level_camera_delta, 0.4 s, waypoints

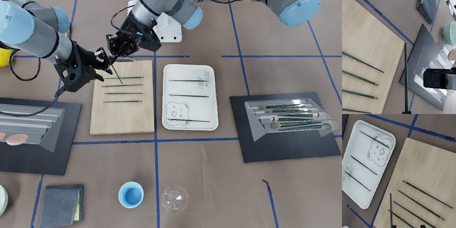R -179 611 407, 41 89 21, -79 46 -41, 35. L -166 622 476, -60 72 -35, -62 -70 -35, 3. Camera 808, 5 91 41, 100 -6 0

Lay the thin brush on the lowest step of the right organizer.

R527502517498494503501 L500500500500500500497
